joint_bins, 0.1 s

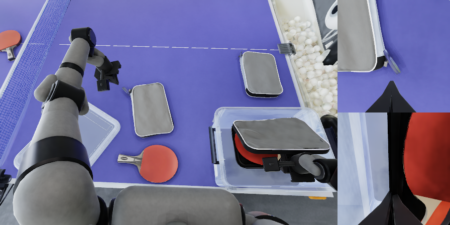R joints -94 108 -121 -118 -15 2 -49, 154 -382 124, 1 0 -100, 100 5 1, 1. L joints -52 21 -23 -42 -129 -87 9, 499 268 111, -6 -24 -97, -10 97 -23, 0. Camera 49 12 775, 42 2 -91, 4 -100 0

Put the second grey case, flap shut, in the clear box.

132 122 127 130 129 130 132 0 128 128 128 128 128 128 128 0
